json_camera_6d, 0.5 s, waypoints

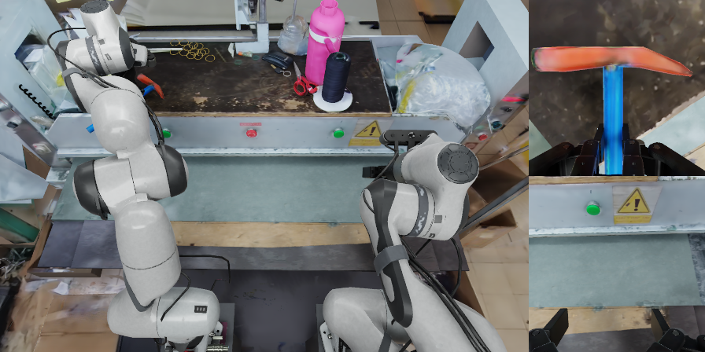R 331 -4 880, 3 5 100, 100 2 -3, 88. L -451 -274 1114, -6 44 90, 76 61 -24, 21. Camera 1203, -2 -51 -86
{"right": {"position": [0.331, -0.004, 0.880], "rotation": [0.025, -0.999, 0.046, 0.999, 0.024, -0.030], "gripper": 0.088}, "left": {"position": [-0.451, -0.274, 1.114], "rotation": [0.651, -0.662, 0.372, 0.757, 0.607, -0.243], "gripper": 0.021}}

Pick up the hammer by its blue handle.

{"right": {"position": [0.331, -0.004, 0.880], "rotation": [0.025, -0.999, 0.046, 0.999, 0.024, -0.030], "gripper": 0.088}, "left": {"position": [-0.384, -0.233, 1.075], "rotation": [0.511, -0.762, 0.397, 0.856, 0.492, -0.158], "gripper": 0.000}}
